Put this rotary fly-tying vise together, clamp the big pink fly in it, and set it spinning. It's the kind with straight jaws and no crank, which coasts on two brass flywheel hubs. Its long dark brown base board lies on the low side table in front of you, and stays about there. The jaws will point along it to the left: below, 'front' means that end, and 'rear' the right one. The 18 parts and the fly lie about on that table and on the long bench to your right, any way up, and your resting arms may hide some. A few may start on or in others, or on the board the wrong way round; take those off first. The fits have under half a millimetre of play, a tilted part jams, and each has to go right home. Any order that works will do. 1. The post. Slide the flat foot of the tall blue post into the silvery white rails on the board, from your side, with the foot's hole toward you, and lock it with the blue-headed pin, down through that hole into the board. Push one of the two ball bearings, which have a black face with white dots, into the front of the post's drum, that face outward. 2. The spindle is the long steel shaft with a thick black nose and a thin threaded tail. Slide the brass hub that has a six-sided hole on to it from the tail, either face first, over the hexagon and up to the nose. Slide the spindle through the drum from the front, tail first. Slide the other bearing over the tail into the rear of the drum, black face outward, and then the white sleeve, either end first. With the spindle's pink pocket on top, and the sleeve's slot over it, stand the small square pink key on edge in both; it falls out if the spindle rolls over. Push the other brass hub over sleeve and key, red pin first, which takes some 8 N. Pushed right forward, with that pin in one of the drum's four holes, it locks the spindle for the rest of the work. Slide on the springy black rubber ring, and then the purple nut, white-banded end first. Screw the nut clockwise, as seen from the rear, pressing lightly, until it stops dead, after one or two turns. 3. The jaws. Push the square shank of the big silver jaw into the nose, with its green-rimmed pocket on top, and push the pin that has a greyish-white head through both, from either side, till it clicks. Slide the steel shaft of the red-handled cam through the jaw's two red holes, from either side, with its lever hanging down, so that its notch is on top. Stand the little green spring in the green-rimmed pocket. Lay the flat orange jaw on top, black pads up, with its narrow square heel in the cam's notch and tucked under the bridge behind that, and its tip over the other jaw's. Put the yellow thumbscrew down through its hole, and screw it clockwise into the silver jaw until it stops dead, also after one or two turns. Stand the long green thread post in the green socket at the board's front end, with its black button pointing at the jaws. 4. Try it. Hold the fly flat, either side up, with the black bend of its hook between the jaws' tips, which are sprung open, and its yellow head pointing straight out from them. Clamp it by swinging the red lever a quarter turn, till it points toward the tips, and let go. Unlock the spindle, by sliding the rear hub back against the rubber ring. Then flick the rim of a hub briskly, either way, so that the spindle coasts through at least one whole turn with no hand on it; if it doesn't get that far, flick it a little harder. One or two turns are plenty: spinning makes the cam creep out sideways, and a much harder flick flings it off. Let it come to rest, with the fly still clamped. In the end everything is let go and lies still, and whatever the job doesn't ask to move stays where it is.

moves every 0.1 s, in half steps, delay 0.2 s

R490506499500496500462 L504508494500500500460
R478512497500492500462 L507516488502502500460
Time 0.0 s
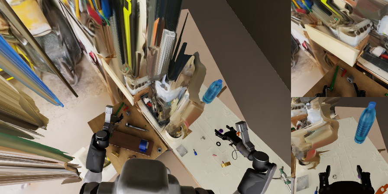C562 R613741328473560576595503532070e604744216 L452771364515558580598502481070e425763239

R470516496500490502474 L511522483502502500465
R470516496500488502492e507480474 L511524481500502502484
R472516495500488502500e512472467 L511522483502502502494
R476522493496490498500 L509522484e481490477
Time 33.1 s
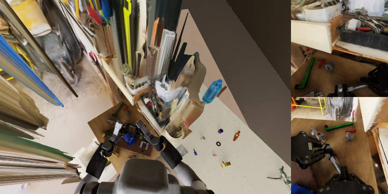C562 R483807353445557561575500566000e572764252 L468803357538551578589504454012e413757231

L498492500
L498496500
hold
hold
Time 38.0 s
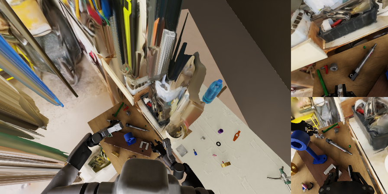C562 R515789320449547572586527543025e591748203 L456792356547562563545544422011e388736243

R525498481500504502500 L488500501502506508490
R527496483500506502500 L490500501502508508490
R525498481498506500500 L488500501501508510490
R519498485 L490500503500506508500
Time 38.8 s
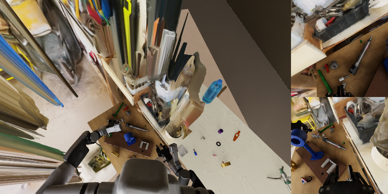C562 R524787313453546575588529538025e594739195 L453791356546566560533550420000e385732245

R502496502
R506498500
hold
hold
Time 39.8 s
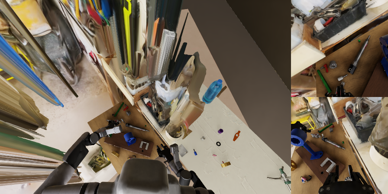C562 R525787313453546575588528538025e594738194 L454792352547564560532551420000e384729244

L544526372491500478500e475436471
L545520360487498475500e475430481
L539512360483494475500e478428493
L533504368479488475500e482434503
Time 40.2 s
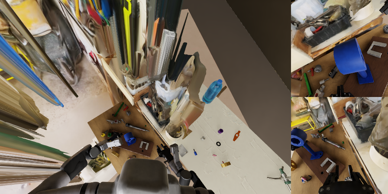C562 R525787313453546575588528538025e594738194 L462795332556558559539544419000e379719238

L526500383477486477500e487442511
L519498401479486481500e491454514
L510498425483488487500e493466514
L506500452488492493500e497480510
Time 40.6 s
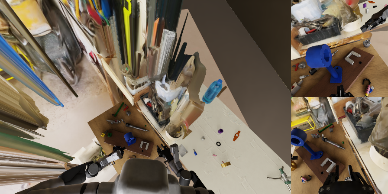C562 R525787313453546575588528538025e594738194 L467795309561555558553527419000e376707239

L501500478494496498500e498492504
L500500494
hold
hold
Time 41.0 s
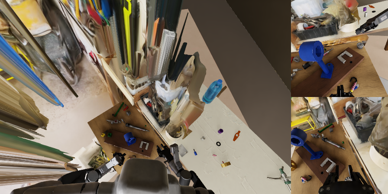C562 R525787313453546575588528538025e594738194 L468795301560556557558519420000e375703240

hold
L498500504500496500500e502506492
L495504512500488500500e505518478
L489506525502478500500e510534459
L486508535502468498500e517552441
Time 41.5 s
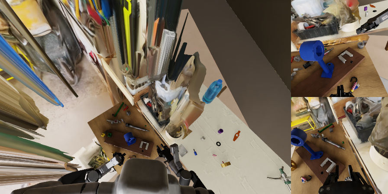C562 R525787313453546575588528538025e594738194 L468795301559556558559519422000e376704239

L482510539500458498500e528568428
L484512541498454496500e544580420
L494510538496452494500e558590419
L500508536496450492500e574596424
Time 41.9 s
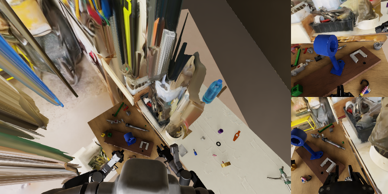C562 R525787313453546575588528538025e594738194 L464798308543557570576519438000e380715227

L514504531493452488500e589596431
L523500529491456486500e599592443
L531494526491460486500e604584457
L539490524493466486500e605574469
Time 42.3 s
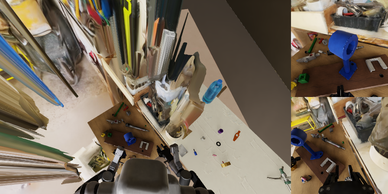C562 R525787313453546575588528538025e594738194 L464800314520559578593513466000e395733213

L541486522493474486500e597560479
L537486518493478488500e584546490
L529486517496484490500e566534497
L523490511498492492500e540520498
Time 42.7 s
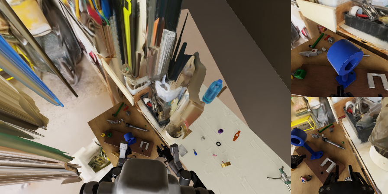C562 R525787313453546575588528538025e594738194 L470799318507563577599504487000e414746206

L508494506e518508499
L504498502
hold
hold
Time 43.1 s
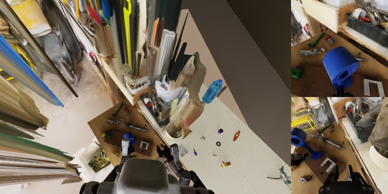C562 R525787313453546575588528538025e594738194 L474798319506564576600500493000e422750206

hold
L500498502500500500532
L500498500500500500532
L500500500500500500525
L500500500500500500506
hold
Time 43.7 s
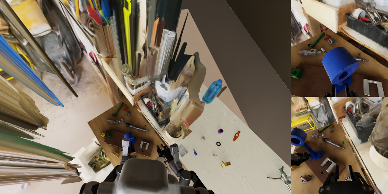C562 R525787313453546575588528538025e594738194 L474798319506564576600500493029e422750206

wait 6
R510500496
R522502493502502500500
R530504490
R529506489500502498500
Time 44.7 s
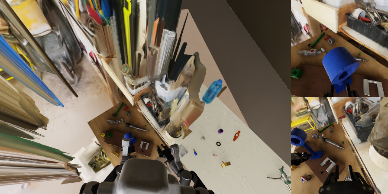C562 R526787313453545576588528538025e595736194 L474798319506564576600500493032e422750206

R531506488500504496500
R529504489
R527502489
R520502493
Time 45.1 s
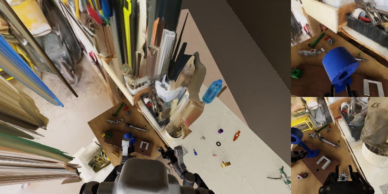C562 R532788311455545577589527536025e597732191 L474798319506564576600500493032e422750206

R520502493500502498500
R526502493502504498500
R530502490
R529506489500502498500
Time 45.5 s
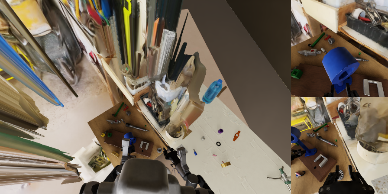C562 R536787309456545578590526535025e598728190 L474798319506564576600500493032e422750206

R531506488500502496500
R529506489
R530504490500504498500
R522504493
